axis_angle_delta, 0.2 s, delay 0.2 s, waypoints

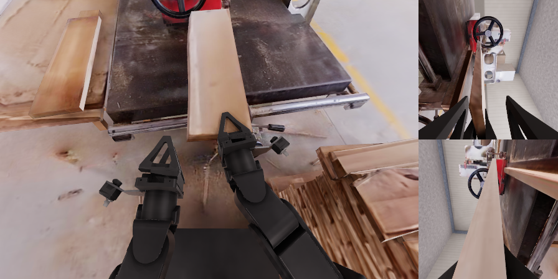R 467 -13 140, 97 22 2, 4 -5 -100, 21. L 390 106 154, 100 -3 5, -5 -1 100, 47. Base. Camera 218 25 481, 50 0 -87, 0 -100 0

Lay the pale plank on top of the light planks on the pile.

right position: 1.2 1.9 -0.3; rotation: -0.31 0.07 0.95 1.5; gripper: 0.0
left position: 0.0 -0.1 -0.1; rotation: -0.47 0.62 -0.62 0.5; gripper: 4.8
base: 0.0 0.0 -0.1
